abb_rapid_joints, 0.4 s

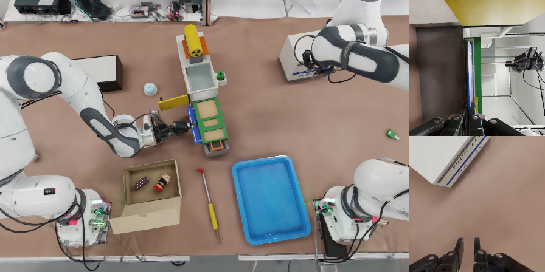R joints -32 -13 46 -134 10 125 47, 468 -392 254, 0 0 -100, -61 -79 0, 15. L joints 4 46 -31 -141 -127 107 108, 334 75 78, 26 -97 0, -1 -1 100, 3. Camera -86 18 1053, 35 1 -94, -1 -100 -1
T_ROB_R: MoveAbsJ [-32.2,-12.9,46.2,-133.6,10.4,125.2,47.0], vmax, fine, tool0;
T_ROB_R: g_MoveTo 15.0;
T_ROB_L: MoveAbsJ [3.7,46.2,-31.4,-141.0,-126.8,107.1,107.5], vmax, fine, tool0;
T_ROB_L: g_MoveTo 2.9;

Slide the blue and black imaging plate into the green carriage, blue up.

T_ROB_R: g_MoveTo 14.6;
T_ROB_L: MoveAbsJ [3.7,46.2,-31.3,-140.8,-126.7,107.1,107.1], vmax, fine, tool0;
T_ROB_L: g_MoveTo 0.2;
